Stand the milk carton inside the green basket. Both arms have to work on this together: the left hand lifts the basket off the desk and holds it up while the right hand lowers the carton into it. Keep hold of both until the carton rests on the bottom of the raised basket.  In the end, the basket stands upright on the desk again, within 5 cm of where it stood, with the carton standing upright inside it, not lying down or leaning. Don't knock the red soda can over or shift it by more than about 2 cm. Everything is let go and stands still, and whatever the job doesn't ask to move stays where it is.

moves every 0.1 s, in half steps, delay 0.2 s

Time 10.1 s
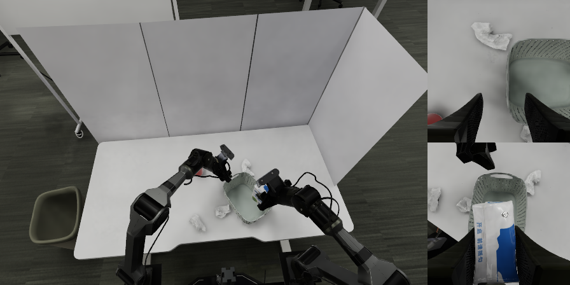C556 R540706334463582544577500564036 L511733368542589517556489418046

L503502498
hold
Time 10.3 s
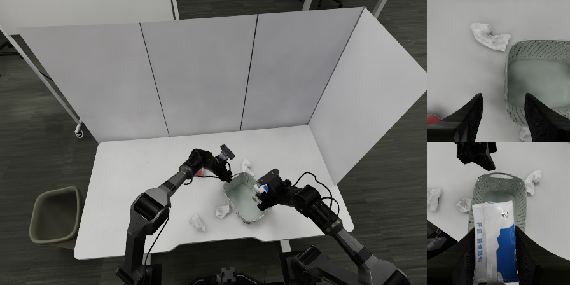C556 R540706334463582544577500564036 L511733368542589516556489418046

hold
hold
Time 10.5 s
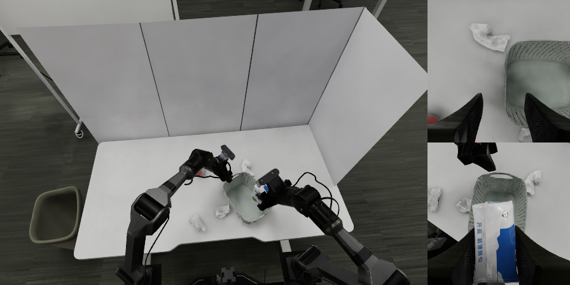C556 R540706334463582544577500564036 L512733367543589516556489418046

L509524504
L520548507
L530568508
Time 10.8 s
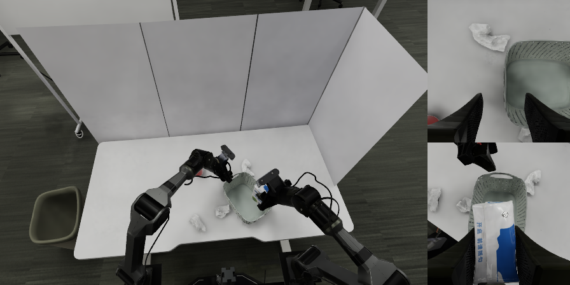C556 R540706334463582544577500564036 L512734368543589516555489418046

L532574507
L527564507
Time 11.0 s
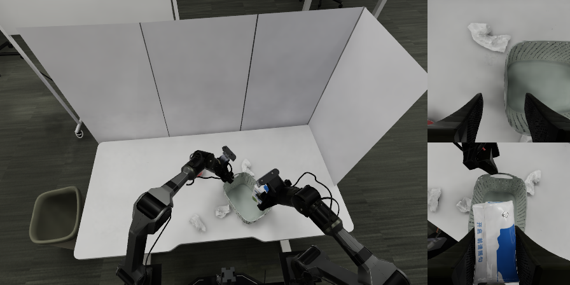C556 R540706334463582544577500564036 L514738368543589516555489418046

L524550509
L518536508
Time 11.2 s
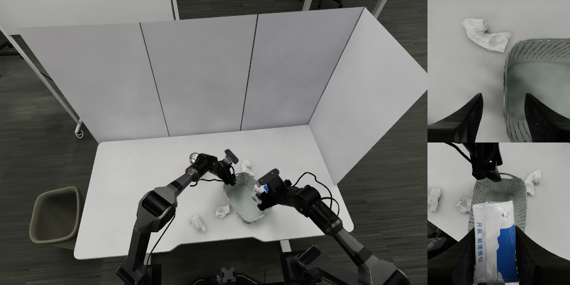C556 R540706334463582544577500564036 L516745368542589516555488418046

L517526509
L512508509
